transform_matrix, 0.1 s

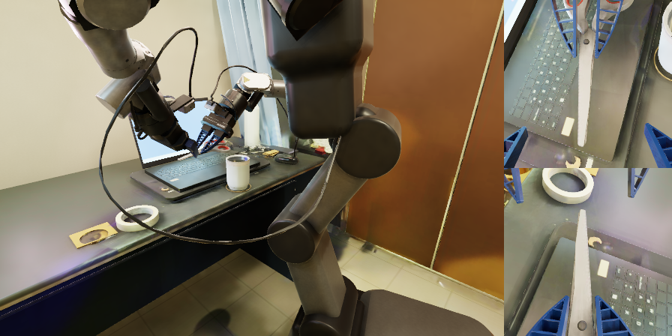R 351 14 123, 20 75 -63, 97 -5 25, 20. L 342 121 150, 19 -69 -69, -97 -2 -24, 94. Camera -188 720 378, 42 -84 -35, -90 -44 0
right matrix: -0.159 0.966 0.204 0.351 0.661 -0.050 0.749 0.014 0.734 0.253 -0.630 0.123; gripper: 0.020
left matrix: -0.151 -0.970 0.190 0.342 -0.720 -0.024 -0.694 0.121 0.677 -0.242 -0.695 0.150; gripper: 0.094

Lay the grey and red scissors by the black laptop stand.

right matrix: -0.177 0.967 0.184 0.352 0.656 -0.024 0.754 0.028 0.734 0.254 -0.630 0.125; gripper: 0.010
left matrix: -0.158 -0.970 0.186 0.344 -0.711 -0.019 -0.703 0.123 0.685 -0.243 -0.687 0.150
